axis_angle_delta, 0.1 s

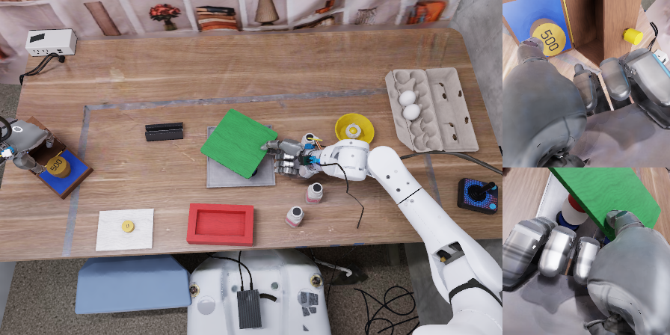R 544 -33 83, 24 97 -8, 7 7 100, 4, tips -43 -156 226, -43 -166 226, -19 -137 131, 1 -142 128, 18 -151 119. L 529 544 126, 2 34 -94, 100 -7 0, 55, tips -84 132 223, -85 199 223, -42 139 132, -21 145 131, -2 149 119. Camera 102 24 1036, 37 -2 -93, -6 -100 0

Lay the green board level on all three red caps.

right position: -0.3 0.1 -0.9; rotation: 0.02 0.97 0.25 0.4; gripper: 2.6; thumb: -0.2 0.3 0.1; index: -0.1 -0.2 0.1; middle: 0.0 0.0 0.0
left position: 0.0 0.0 0.0; gripper: 5.8; thumb: 0.0 0.0 0.0; index: 0.0 -0.1 0.0; middle: 0.0 0.0 0.0
